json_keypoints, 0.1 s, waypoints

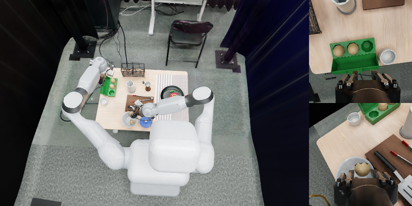R 345 220 103, 13 51 -85, 81 -55 -20, 43. L 577 473 155, 2 20 -98, -99 12 0, 33. Camera -21 28 1351, 35 1 -94, 5 -100 1
{"right": {"points": [329.4, 159.0, 205.4, 319.7, 237.3, 109.6, 371.0, 202.9, 97.0]}, "left": {"points": [574.1, 448.5, 272.5, 550.1, 475.8, 155.1, 603.0, 469.5, 154.9]}}

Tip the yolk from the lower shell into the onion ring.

{"right": {"points": [313.2, 190.5, 191.4, 307.1, 270.1, 97.3, 352.6, 238.5, 84.8]}, "left": {"points": [612.2, 479.7, 280.5, 586.0, 506.8, 163.6, 638.9, 506.3, 163.5]}}
